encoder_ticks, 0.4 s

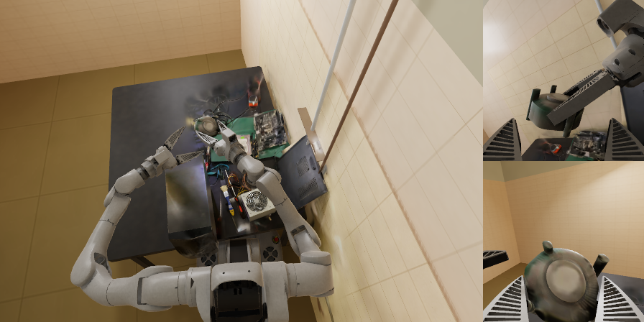R joints -62 -12 -26 -117 35 -50 -10, 683 99 469, 81 55 -19, 55 -83 -9, 98. L joints 77 67 15 -100 -42 -14 -32, 623 168 471, 64 -76 -7, -71 -55 -44, 119. Camera -123 -19 1537, 51 -2 -86, -6 -100 -2
1344,1917,1754,721,2441,1477,1930,98,2929,2810,2221,915,1569,1883,1679,119

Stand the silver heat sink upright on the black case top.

1344,1917,1754,721,2441,1477,1930,87,2788,2840,2351,970,1673,1795,1691,119
